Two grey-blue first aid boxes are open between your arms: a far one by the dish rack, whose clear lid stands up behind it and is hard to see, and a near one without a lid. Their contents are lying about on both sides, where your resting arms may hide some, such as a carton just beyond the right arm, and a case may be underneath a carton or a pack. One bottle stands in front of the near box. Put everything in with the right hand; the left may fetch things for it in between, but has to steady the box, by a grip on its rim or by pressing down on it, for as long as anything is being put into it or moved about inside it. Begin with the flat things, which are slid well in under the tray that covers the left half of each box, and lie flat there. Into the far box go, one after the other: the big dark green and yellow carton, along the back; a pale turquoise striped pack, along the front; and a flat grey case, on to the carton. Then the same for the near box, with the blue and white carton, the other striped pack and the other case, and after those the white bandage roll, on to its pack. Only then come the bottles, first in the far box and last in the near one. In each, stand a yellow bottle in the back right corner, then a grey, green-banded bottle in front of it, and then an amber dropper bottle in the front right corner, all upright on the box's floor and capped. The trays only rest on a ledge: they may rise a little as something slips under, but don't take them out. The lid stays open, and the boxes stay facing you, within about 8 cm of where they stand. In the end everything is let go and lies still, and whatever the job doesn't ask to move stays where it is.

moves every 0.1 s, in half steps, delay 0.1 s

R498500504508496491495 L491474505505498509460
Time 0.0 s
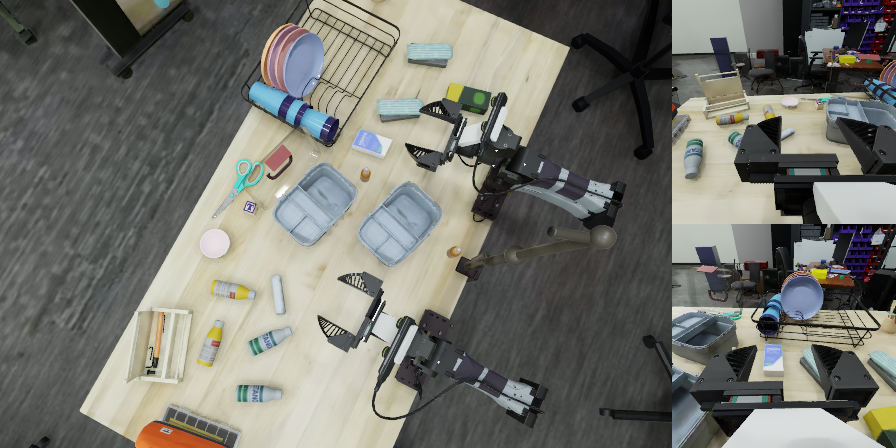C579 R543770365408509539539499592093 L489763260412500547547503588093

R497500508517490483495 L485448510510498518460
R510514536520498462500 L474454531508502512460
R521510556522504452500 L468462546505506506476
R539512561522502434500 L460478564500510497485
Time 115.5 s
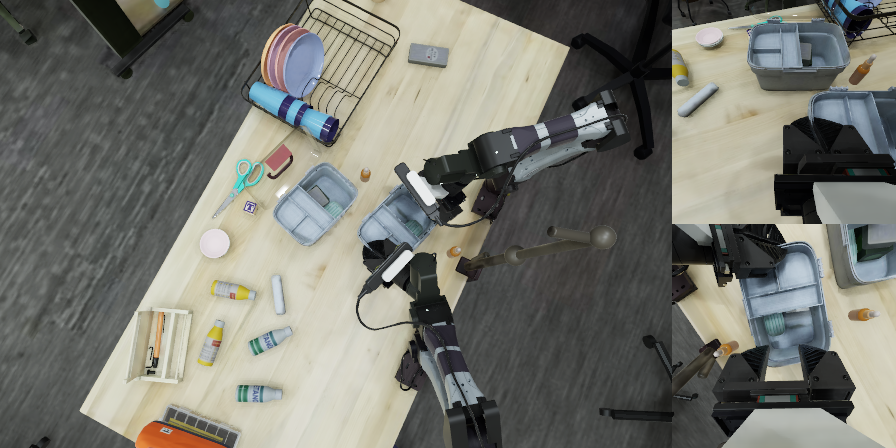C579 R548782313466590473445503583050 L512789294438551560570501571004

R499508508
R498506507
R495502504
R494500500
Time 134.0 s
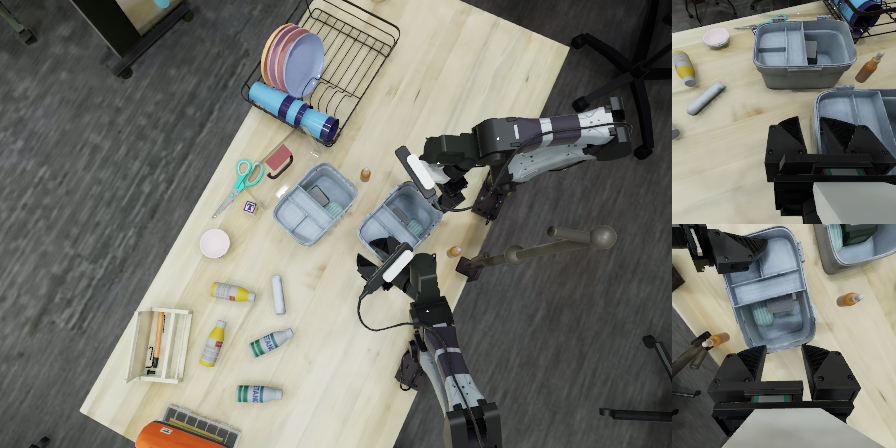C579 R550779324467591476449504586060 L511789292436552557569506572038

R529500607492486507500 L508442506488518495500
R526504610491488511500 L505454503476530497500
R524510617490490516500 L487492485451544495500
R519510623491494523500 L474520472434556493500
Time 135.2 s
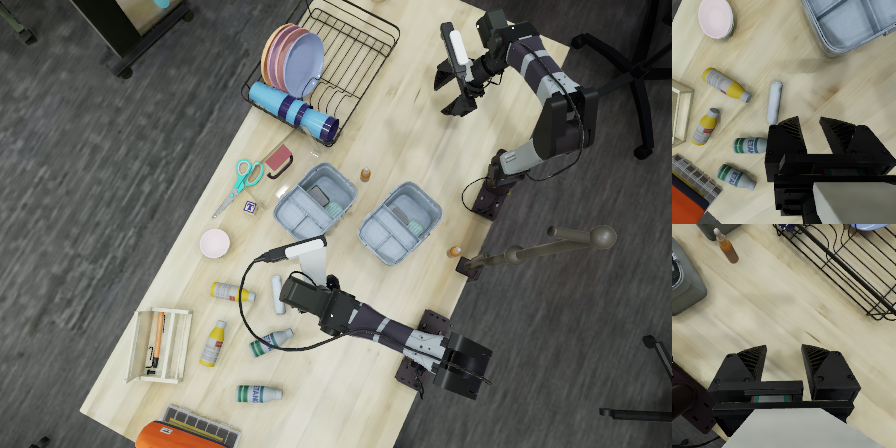C579 R562782389442580486477501597060 L473790268474592529595518526038

R497504503494498508500 L448510489539534472500
R493504492492496507500 L458504497540526479500
R493506485492496507500 L479500510535516483500
R493506485491496505500 L492498515530508485500
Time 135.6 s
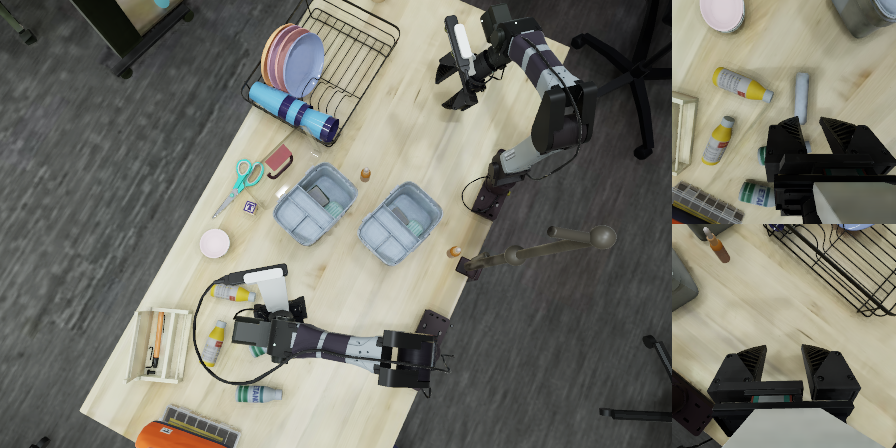C579 R562782392440579488478499598060 L458794258487592538598507516038

R494506487491496505500 L508492528527506485500
R494506484491496505500 L516488534524504488500
R495506485493498504500 L520486536524504488500
R498504486494498502500 L521488534524502488500
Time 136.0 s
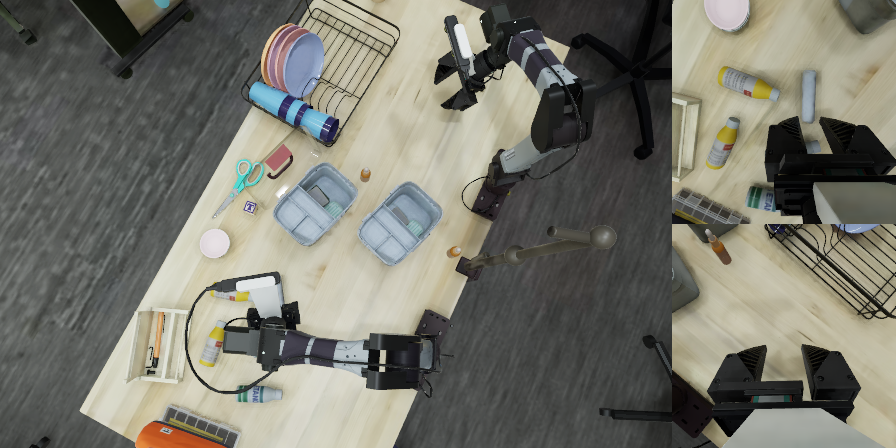C579 R561782392439578486477499597060 L455795257489591540599506514038

R500504487494498500500 L521488534524502488500
R502504487494500500500 L520488533522502486500
R502506490 L518490530519502489500
R502506493 L511490525516500491500
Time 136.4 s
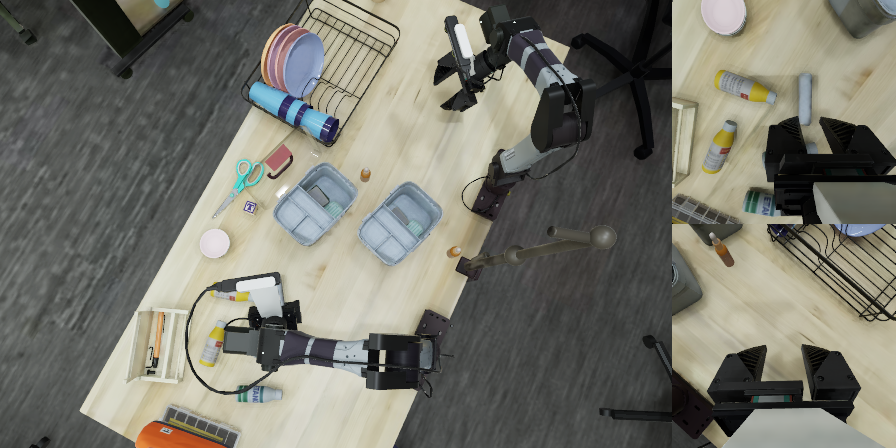C579 R561782391439577485477500597060 L457795258491590543599503514038

R502504496 L508490519513500494500
L505492515510500497500
L499496508507500499500
L498498504
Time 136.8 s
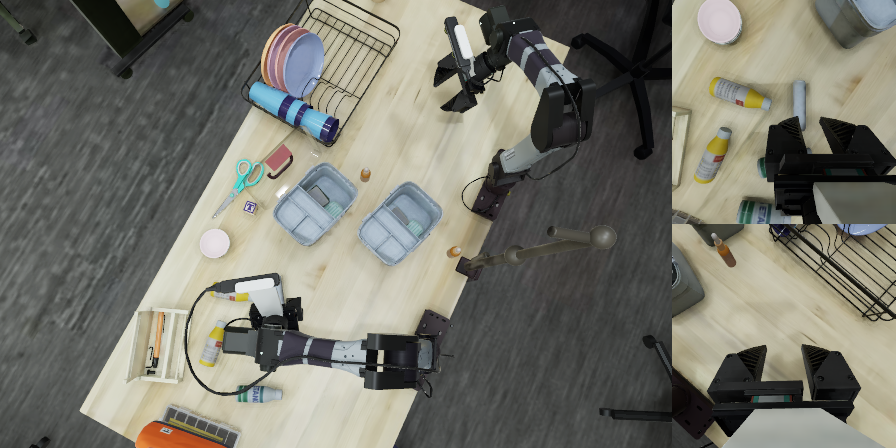C579 R561783390439577484477502597060 L458793261494587549599499513038

hold
hold
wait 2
L487510503498496504500
L472520508498492507500
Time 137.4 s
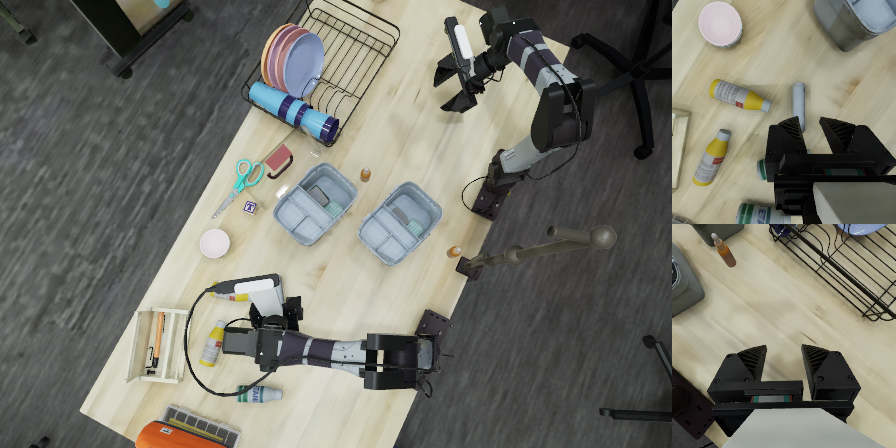C579 R561783390439577484477502597060 L458793261494586550599499513038

L468540515498492507500
L470562520497492505500
L487576519497494503500
L498580520496498498500
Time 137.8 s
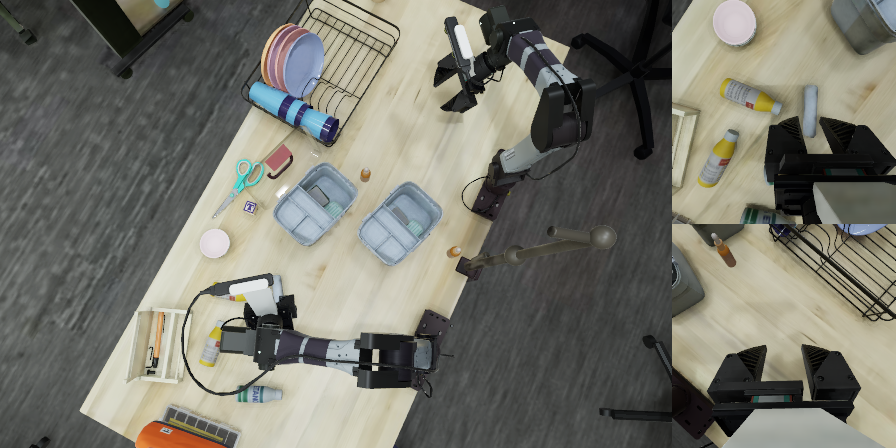C579 R561783390439577484477502597060 L453798262489586551598502518038

L506564510496500498500
L508548506495500497500
L510530502
L508518501
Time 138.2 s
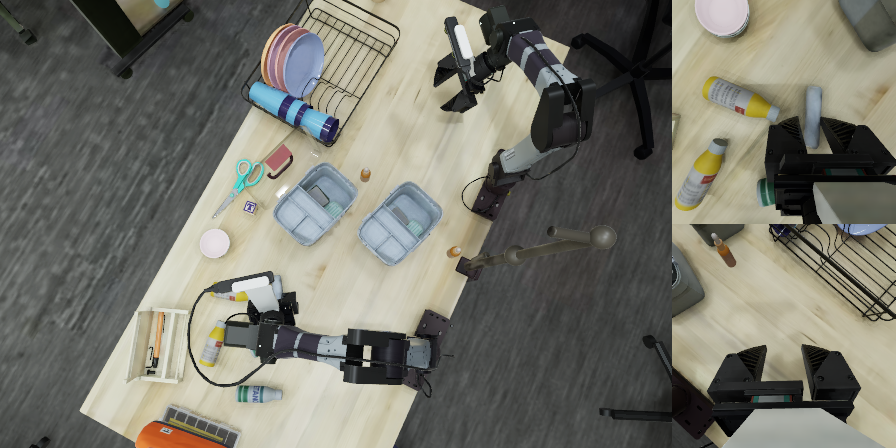C579 R561783390439577484477502597060 L453806264491586551598499519038

L510516502
L511516501494502500500
L511516501494502500500
L514516501493502498500
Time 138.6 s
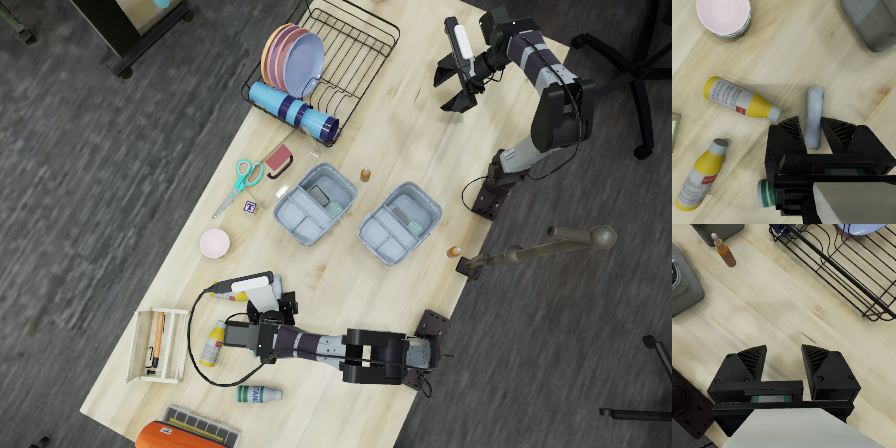C579 R561783390439577484477502597060 L453807264490586551598500519038

L510512499494502500500
L504506499
hold
hold
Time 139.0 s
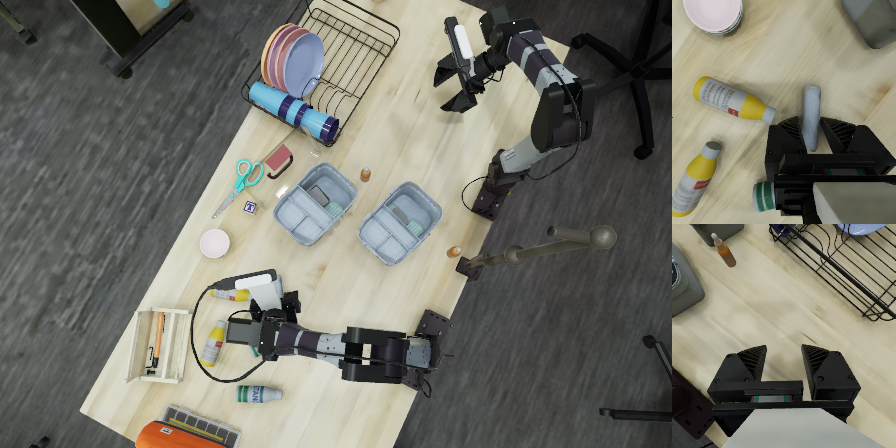C579 R561783390439577484477502597060 L455809264492587549598499518038

L499496498
L500496500
L500496500
L500496500
L498494501
L498494501
L498496501
L498496501500500500461
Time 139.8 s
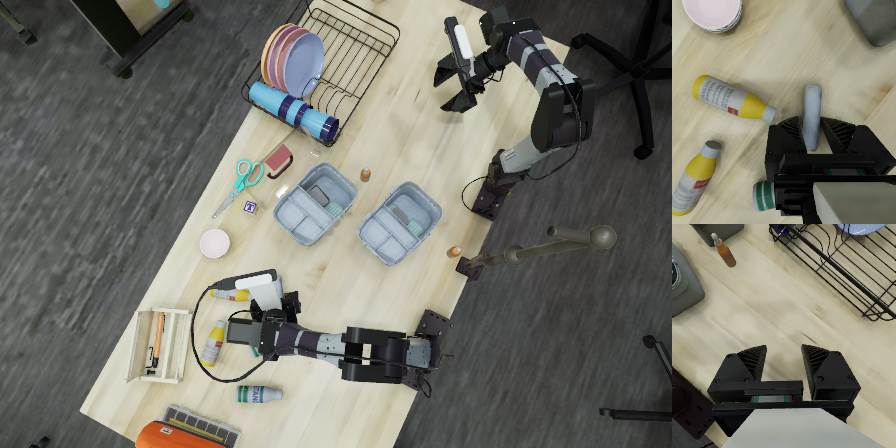C579 R561783390439577484477502597060 L455809264492587548598499518038

L498496501500500500461
L498496501500500500481
L498496501500500500481
L498496501500500500481
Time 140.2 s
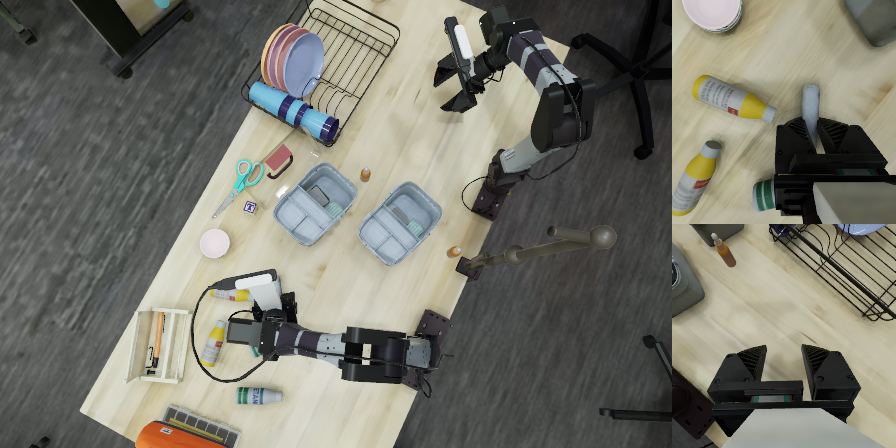C579 R561783390439577484477502597060 L455809264492587548598499518020

L515476503500502494490
L534458505500504487490
L547414521500510487490
L551378535501516492490
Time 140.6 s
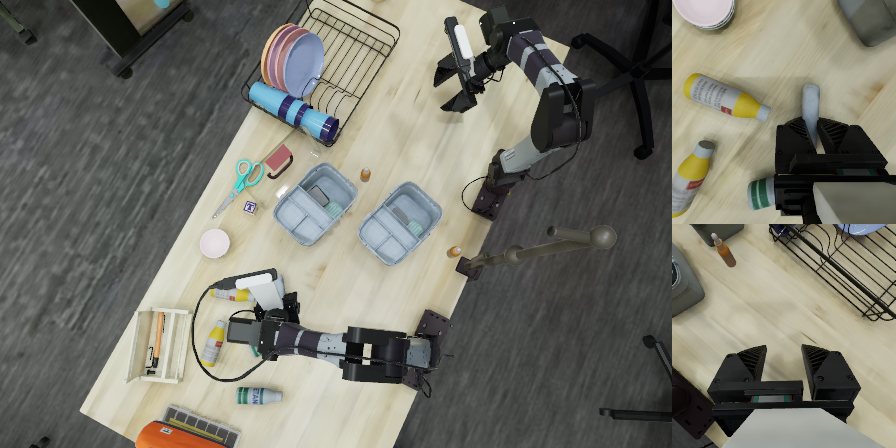C579 R561783390439577484477502597060 L458807264496588548598495518020

L559358560502524499490
L569358575501528502490
L588382591500534500490
L597402598500534497490
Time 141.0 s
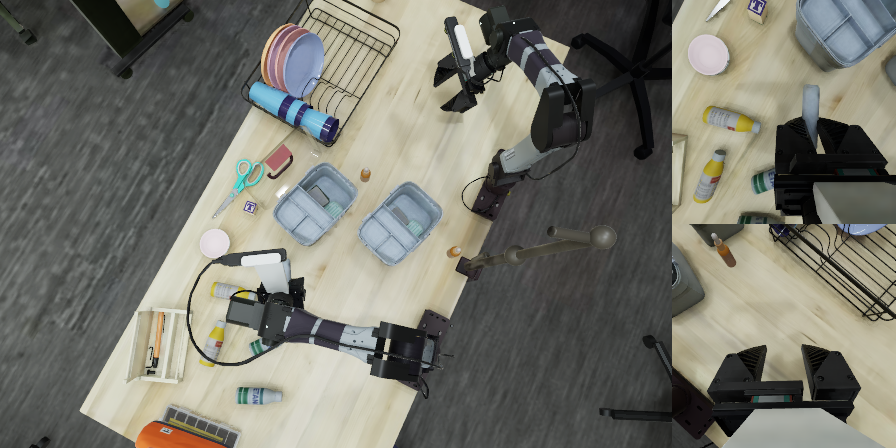C579 R561783390439577484477502597060 L464786275500587549600498505020

L604426606499536496490
L604438609499534496490
L603450612499534498490
L603458614500534500490
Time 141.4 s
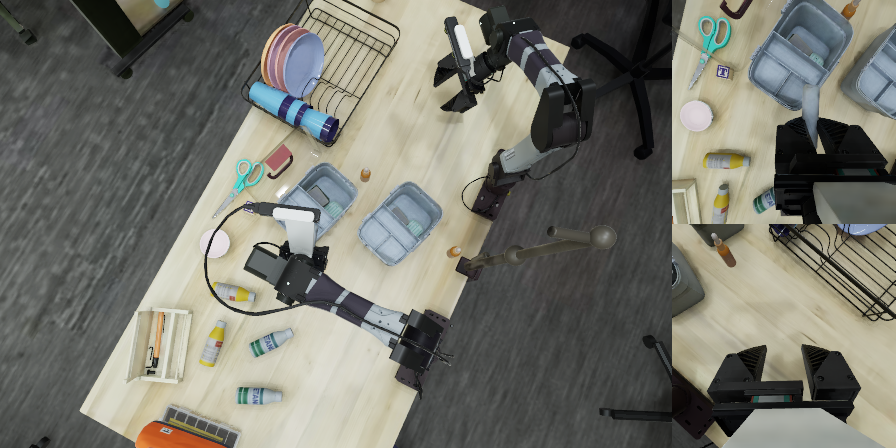C579 R561783390439577484477502597060 L481774295511587548598498482020

L602470616501534502490
L601480619501534502490
L597498620498536501490
L597516622496536498490
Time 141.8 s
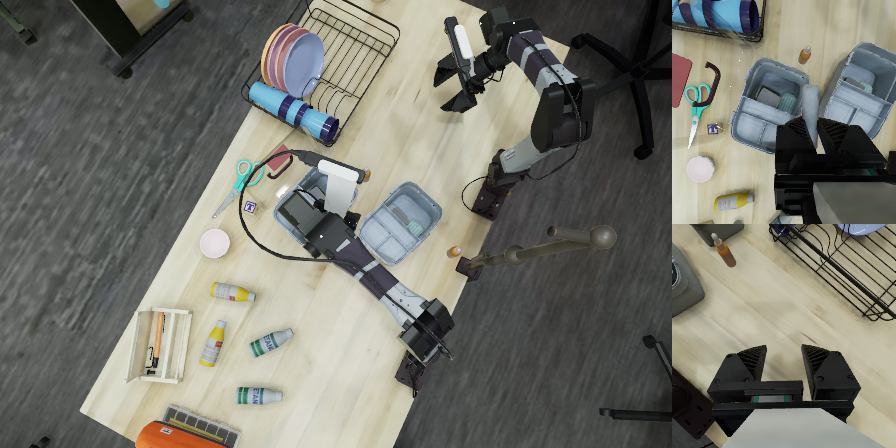C579 R561783390439577484477502597060 L501767315520586546591501459020

L596536621495536497490
L596544618492536497490
L594554617493536498490
L594560617496538498490
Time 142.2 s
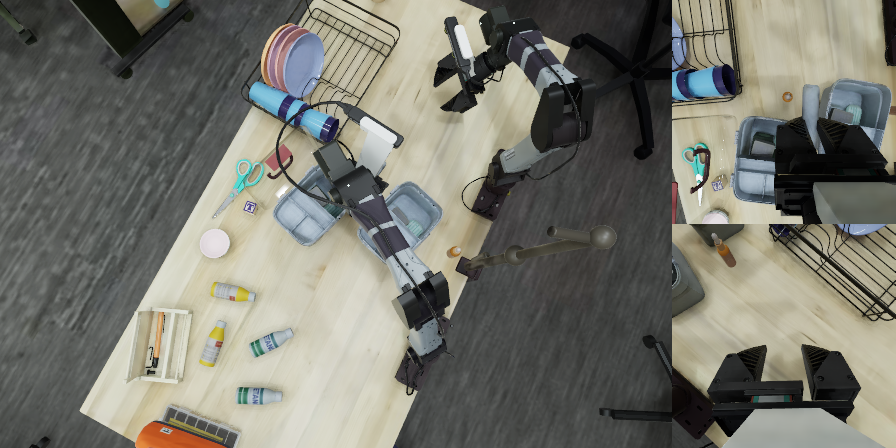C579 R561783390439577484477502597060 L519770335530587540579501439020

L589576608496536498490
L584586602496536498490
L568596589498530501490
L555600579501528502490
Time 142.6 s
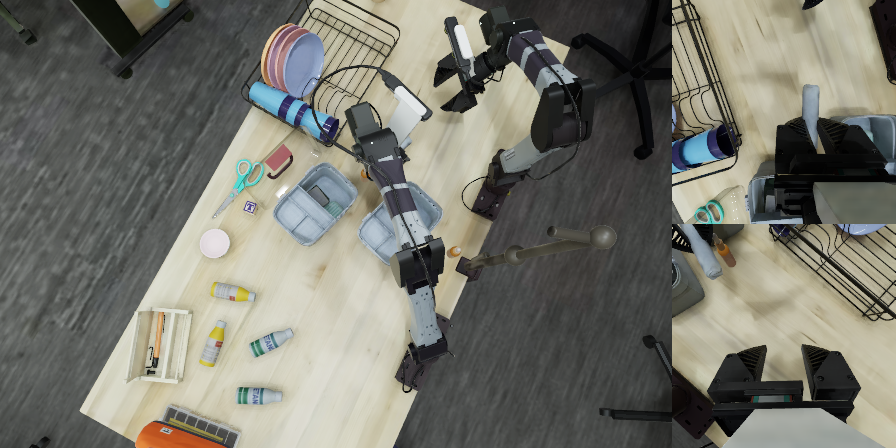C579 R561783390439577484477502597060 L535779354537587533565501424020

L532606565507520502490
L512608566513514502490
L504610536508508501490
L499616517502504499490
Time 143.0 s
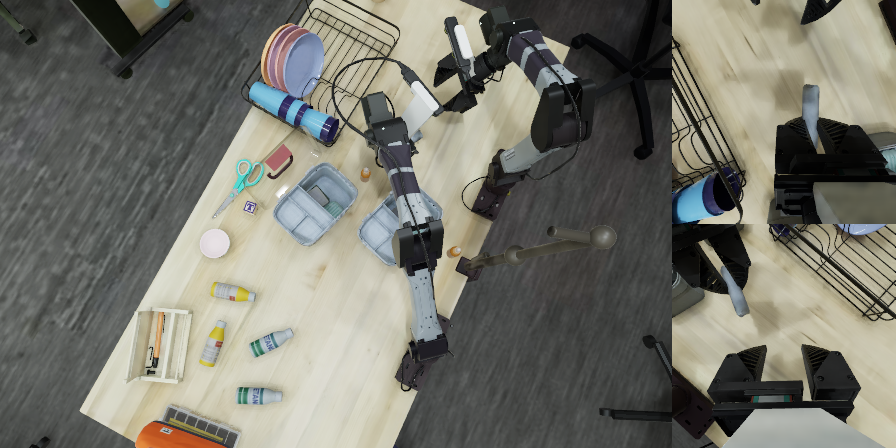C579 R561783390439577484477502597060 L542793363540587530557502418020

L502600499495504497490
L502566499497502497490
L500540506
L501534502
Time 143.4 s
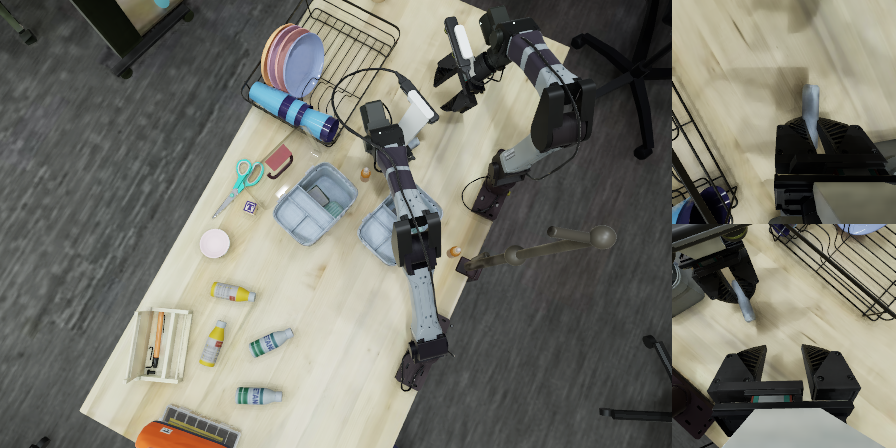C579 R561783390439577484477502597060 L543805362540587527556499417020

L500524503
L500520503
L500520500
L500520500
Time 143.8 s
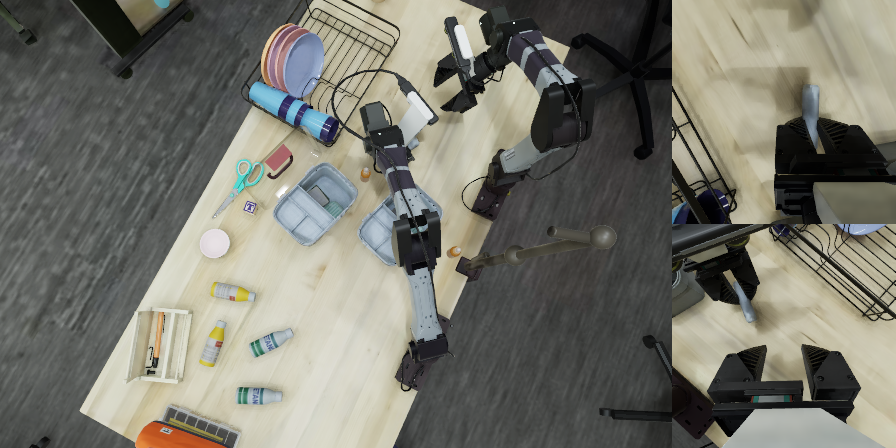C579 R561783390439577484477502597060 L543806362540587527556500417020

L502518499
L501514502
L502516499
L502512499
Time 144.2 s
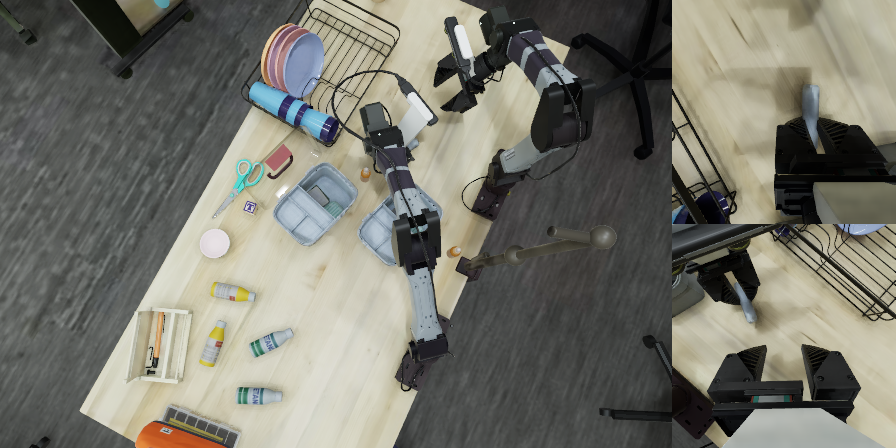C579 R561783390439577484477502597060 L543807362541587527556500417020

L500508497
hold
hold
hold
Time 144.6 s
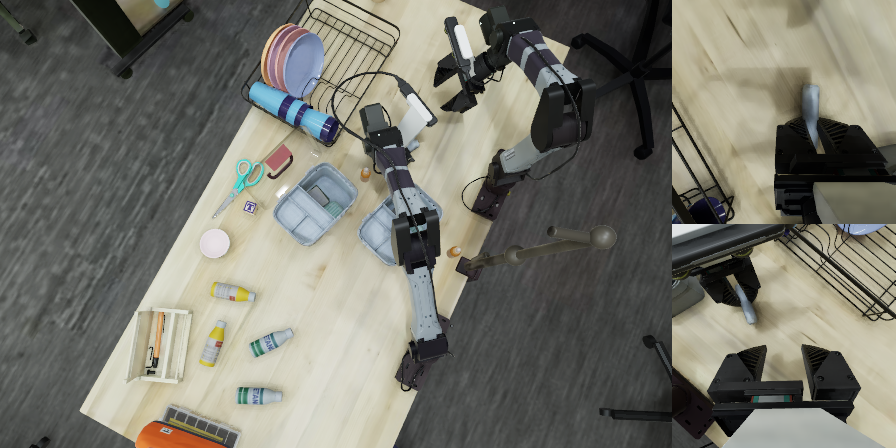C579 R561783390439577484477502597060 L543809362541587527555499417020

hold
L497498500500500500526
L497498500500500500526
L497498500498500501521
hold
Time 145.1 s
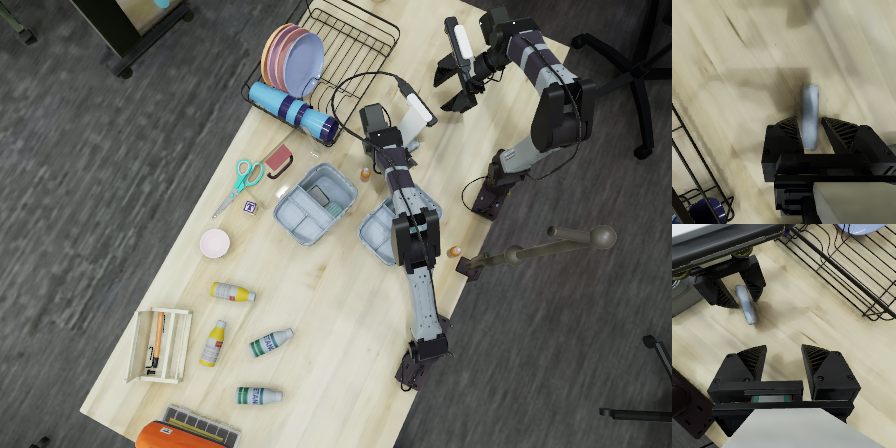C579 R561783390439577484477502597060 L543809362542587527555499417044

hold
hold
L501482492496500501500
L503470482492500499500
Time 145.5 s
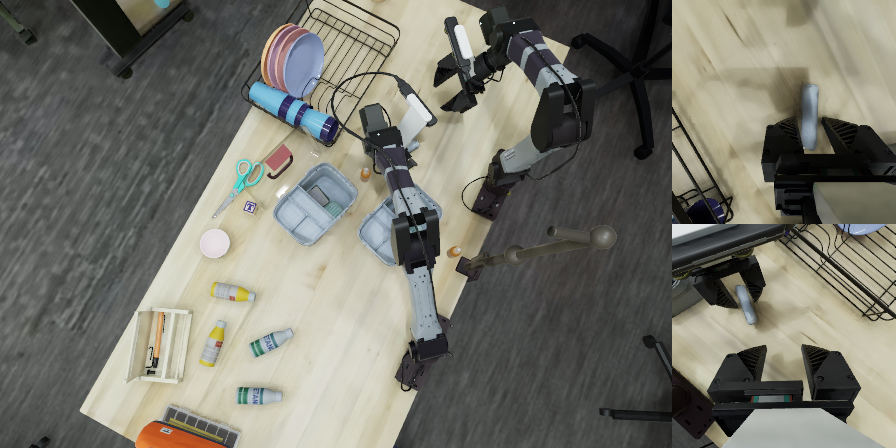C579 R561783390439577484477502597060 L543809362542587526555498417044

L498442483493496501500
L493422485495490504500
R493504492500496500500 L475404492503474513500
R489510484503492500500 L458388497511458522500
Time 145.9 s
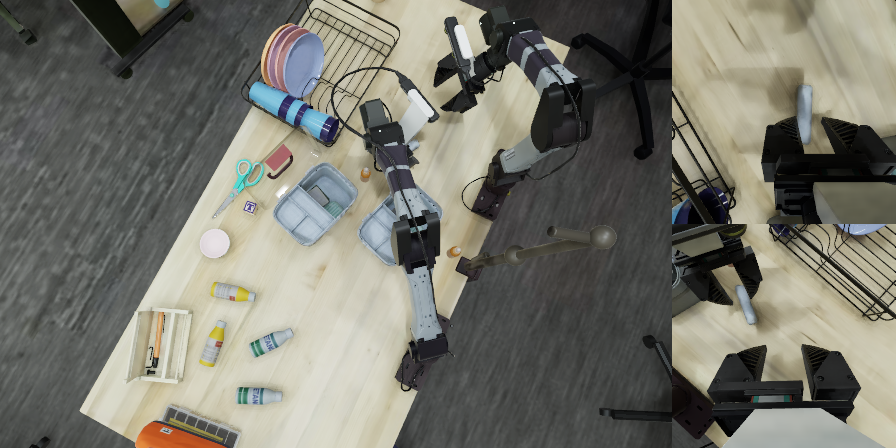C579 R561783390439577484477502597060 L543802361542587525556496418044

R476520460504480502500 L445372473516438528500
R465528441507468502500 L437360457524426532500
R458528426507460502500 L429370432530412529500
R455526423510456502500 L421384426536402530500
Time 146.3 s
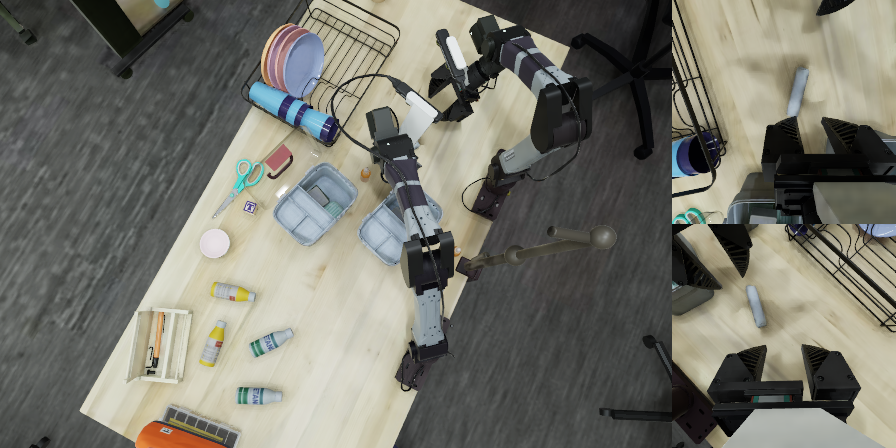C579 R558788383441577476468505594060 L538790352525591533575503434044

R460524432508462503500 L415406410542392525500
R465522441508468503500 L408416402548386522500
R476512460507478505500 L408426392558382516500
R484504472507484505500 L406428391567382514500
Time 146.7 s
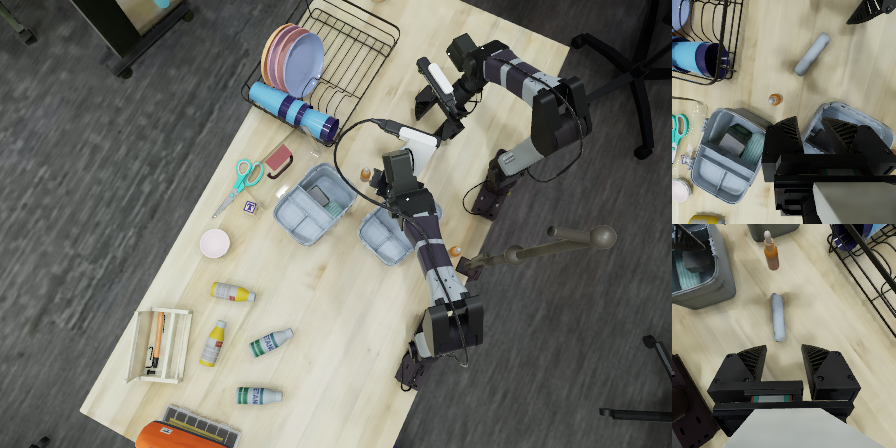C579 R552793370448577464450506586060 L530781331496588547596517476044

R491496487507492505500 L409436394574386510500
R493494492507494505500 L412442397579390506500
R495492497507496505500 L420454410576404503500
R496492498505496503500 L430464418574414503500
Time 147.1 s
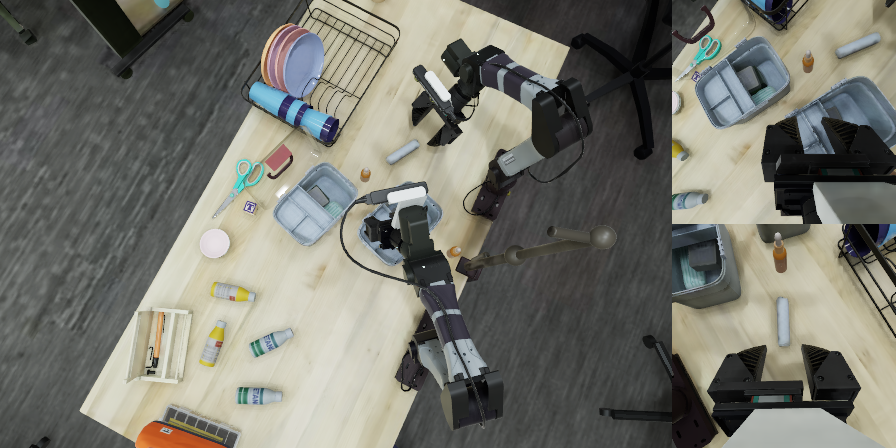C579 R551794368448577463447505584060 L522779310467574559594519529044

R496492498505496503500 L438470437568428502500
R496492498505496503500 L445476447562436502500
R496494498 L460480466548454504500
R497496500 L472484477534470505500
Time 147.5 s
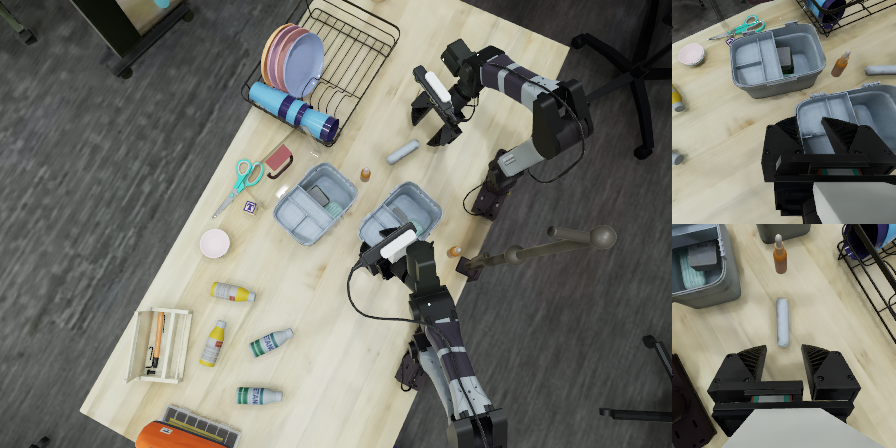C579 R551793368448577464446503584060 L516781298450561561580507559044

L481478490525480508500
L482472497521486509500
L483470502518488508500
L484470500518488508500
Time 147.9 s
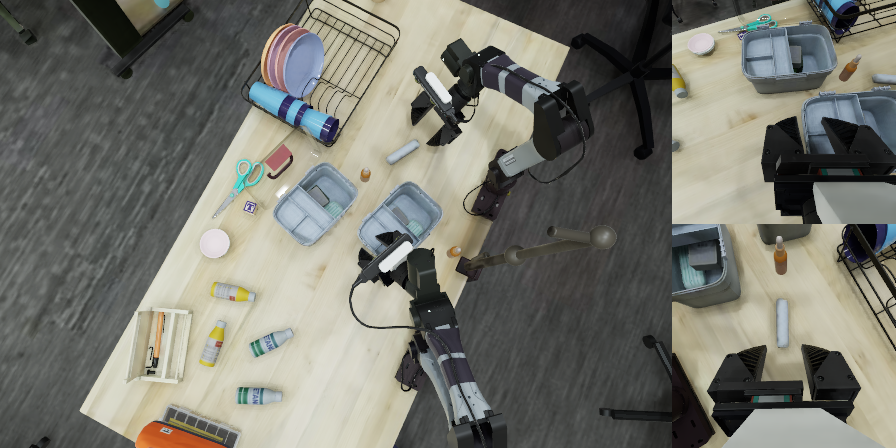C579 R551793368448577464445502584060 L514782295446558561576503565044

L484472500515490508500
L484472500515490508500
L487476500514492507500
L492484499510494505500
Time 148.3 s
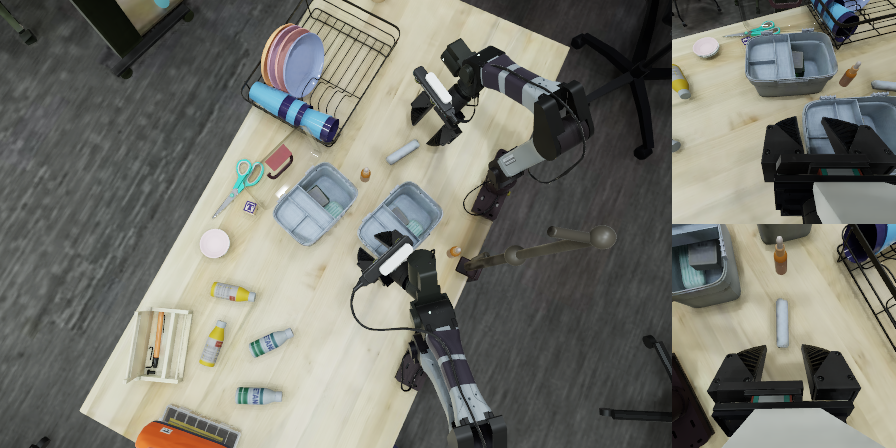C579 R551793368448577464445502583060 L513780295443554562574502567044

L496492501505496503500
hold
hold
L502504499
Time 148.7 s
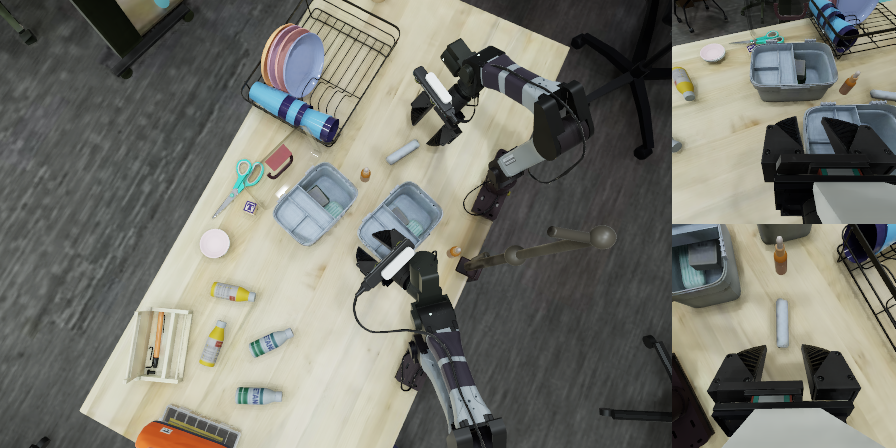C579 R551793368448577464445502583060 L512778295440550562572501569044

L502506499
L502506499
L503504500
L503504500
L503504500
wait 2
R494510505501502502500 L498504510504502502485
R486522512505502503500 L496506520511502504485
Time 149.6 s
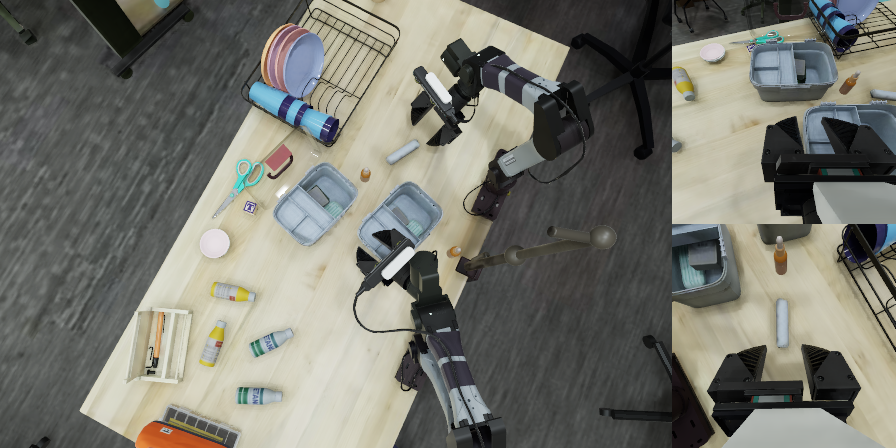C579 R551793368448578464445501583060 L512778295440551562572501569038

R484542509507502505500 L495528515510502502492
R482558507505502503500 L495542512507502502500
R487568500 L498542504503502500500
R490568501500502500500 L500538500497502500500
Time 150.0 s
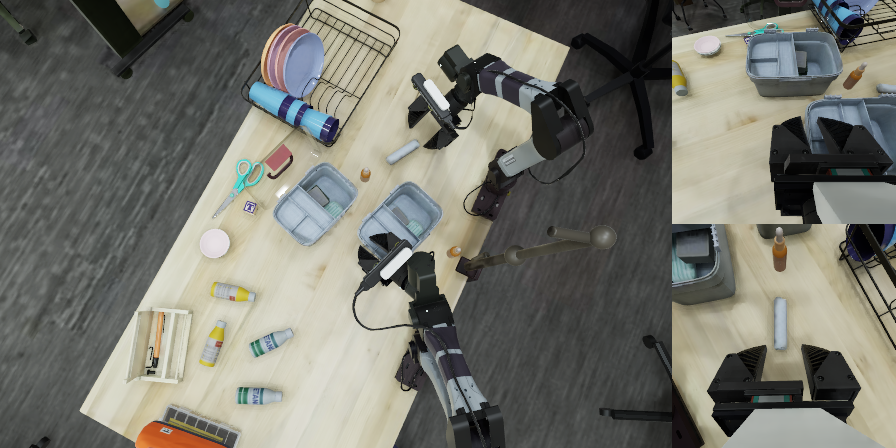C579 R549799367447578466444498583060 L512786296440551562572501569030

R497552497496504498500 L500512503
R499538496495504497500 L498498507
R500522497495504497500 L498494504
R499512498 L498496504
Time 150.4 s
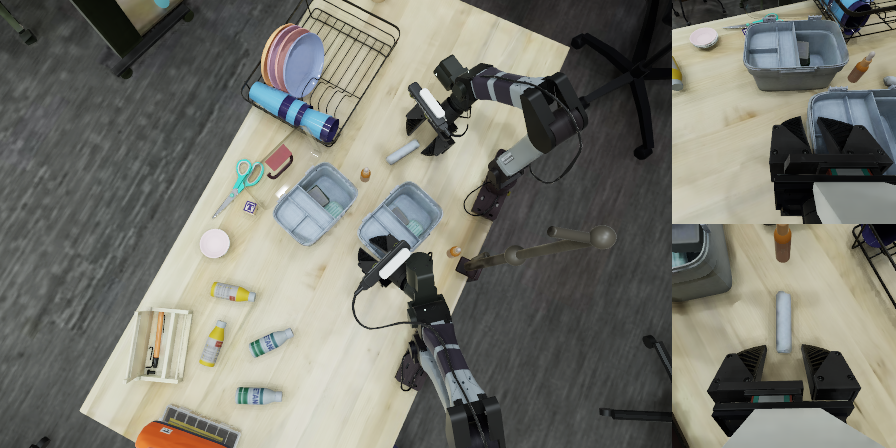C579 R549807366448578465444500583060 L512790295441553561573502569030

R500508500 L498496504
R500508500 L498496504
R502508499
R502508499
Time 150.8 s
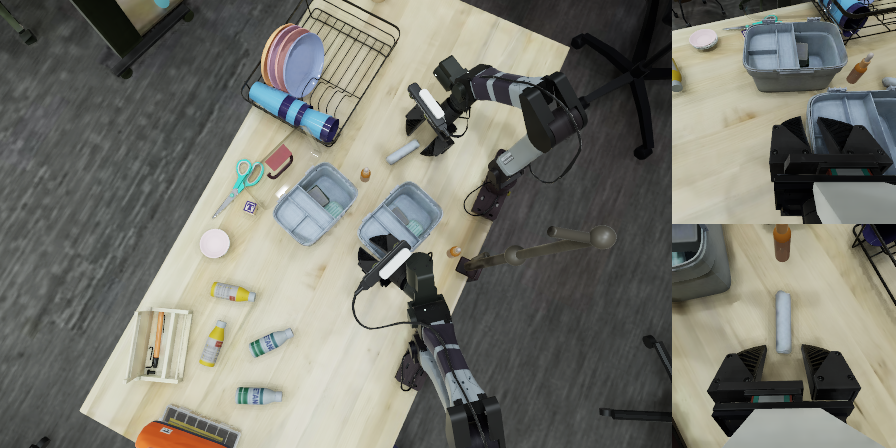C579 R549807366448578465444500583060 L512790296441552562573501569030

R502504499
hold
hold
hold
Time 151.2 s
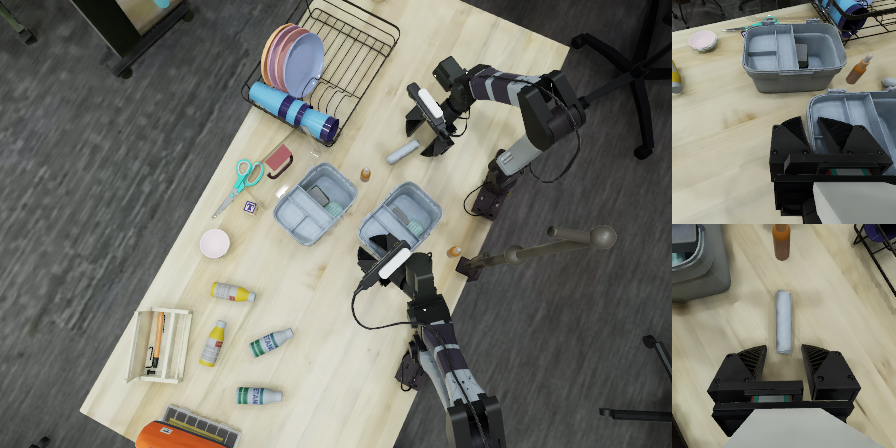C579 R549808366448578464445502584060 L512789296441552562573502568030

R500500500500500500460 L499500498500500500470
R500500500500500500460 L499500498500500500470
R500500500500500500460 L502500499500500500489
R500500500500500500480
